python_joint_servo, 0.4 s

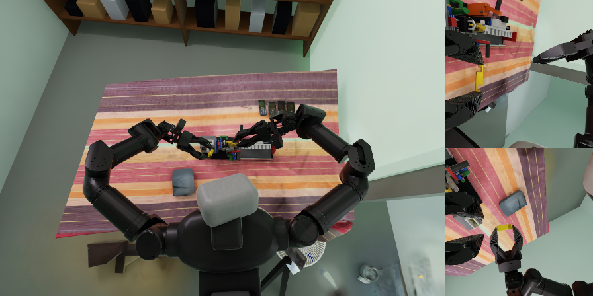R joints 95 -121 -82 -91 -23 -49 47, 388 -70 328, -16 85 -50, 51 51 69, 27. L joints 78 130 47 -94 77 -13 -63, 360 61 269, -38 -85 -37, -92 30 26, 48. Camera 66 0 1286, 30 0 -96, -5 -100 -2
right.servo_j([1.666, -2.112, -1.437, -1.588, -0.405, -0.858, 0.822])
right.gripper.move(0.027)
left.servo_j([1.363, 2.273, 0.825, -1.636, 1.350, -0.229, -1.093])
left.gripper.move(0.048)

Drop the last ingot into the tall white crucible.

left.servo_j([1.418, 2.377, 0.873, -1.527, 1.388, -0.274, -1.176])
left.gripper.move(0.004)
